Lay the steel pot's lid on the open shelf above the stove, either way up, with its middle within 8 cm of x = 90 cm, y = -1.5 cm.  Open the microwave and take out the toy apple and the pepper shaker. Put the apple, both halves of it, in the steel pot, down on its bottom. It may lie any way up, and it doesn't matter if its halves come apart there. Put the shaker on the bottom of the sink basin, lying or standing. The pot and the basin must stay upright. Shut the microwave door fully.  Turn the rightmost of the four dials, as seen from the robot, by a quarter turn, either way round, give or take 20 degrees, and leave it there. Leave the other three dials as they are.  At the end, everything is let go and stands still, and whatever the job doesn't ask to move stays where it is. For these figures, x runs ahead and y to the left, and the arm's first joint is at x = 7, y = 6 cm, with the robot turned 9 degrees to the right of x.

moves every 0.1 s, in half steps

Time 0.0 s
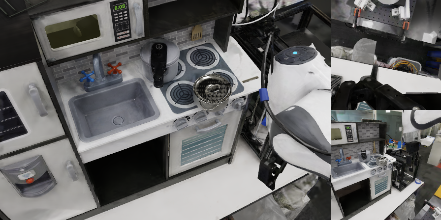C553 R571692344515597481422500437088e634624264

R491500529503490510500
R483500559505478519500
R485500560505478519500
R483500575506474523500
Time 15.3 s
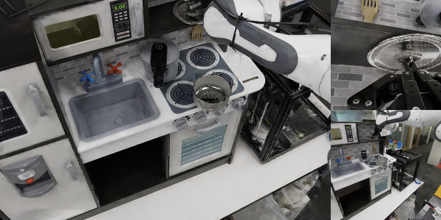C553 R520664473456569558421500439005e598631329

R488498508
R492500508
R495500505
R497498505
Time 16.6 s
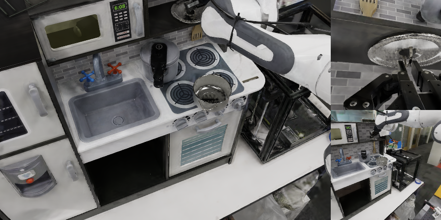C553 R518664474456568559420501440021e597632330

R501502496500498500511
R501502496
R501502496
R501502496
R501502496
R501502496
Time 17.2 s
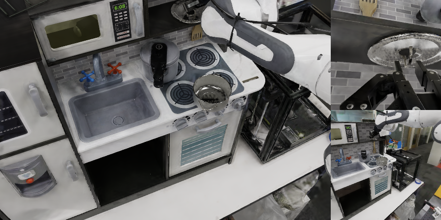C553 R518664474456567559420500440026e597632330

R501502496
R501502498
R509484473500500500511
R519466449502500501511
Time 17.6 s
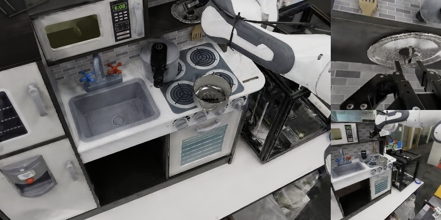C553 R518663474455567559421500439031e597631329

R522456421505502503511
R524454398505504505500
R523468402505504503500
R519476397505506503500
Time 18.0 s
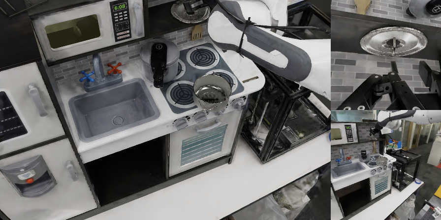C553 R519656466453564561421500439037e601627322

R515480398507510504500
R511484406507510504500
R494484404510510506500
R482482403512510507500
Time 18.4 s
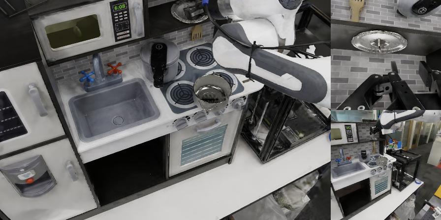C553 R518651452454558567418501442037e607622311

R479484415510508508500
R469486419511508509500
R465486425511508509500
R459486433511508509500
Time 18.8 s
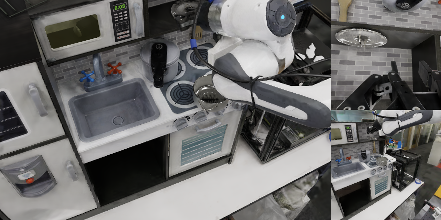C553 R511649442453552572417501445037e610620305

R455486436510508508500
R454488444510508508500
R454488453510508508500
R445488459510508508500
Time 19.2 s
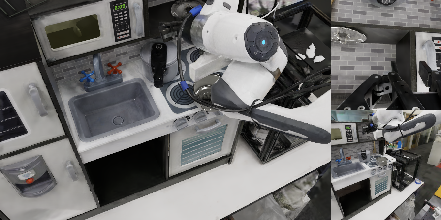C553 R502647434453547575415501447037e610620303

R438488463510508508500
R455486479508506506500
R446488500505506505500
R441494520507508502500
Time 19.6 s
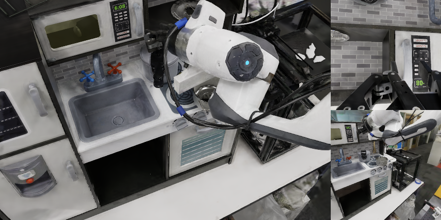C553 R493647426452543577415500447037e608620303

R448496529507508502500
R453504546505508503500
R462506558503506503500
R469506562502506501500
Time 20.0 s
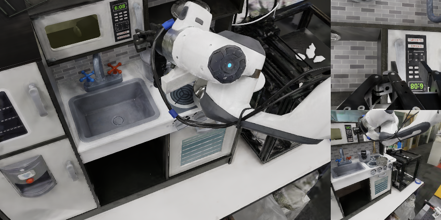C553 R487648428453542578415500448037e605621307

R475504561502506501500
R483500550504506501500
R488498545504506501500
R490498540504504501500
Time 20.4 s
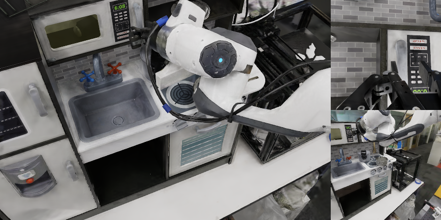C553 R484651433453542577414500448037e602623312

R490498538504504501500
R490498538504504501500
R488498539504504501500
R488500539504504501500
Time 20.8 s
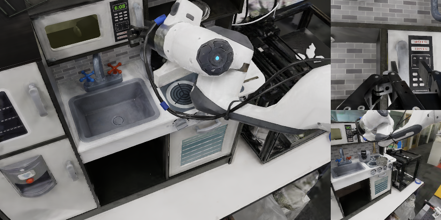C553 R483651435453542577414499448037e600624314

R491498536504504501500
R494496531504504501500
R497492526506504500500
R498490523506504500500
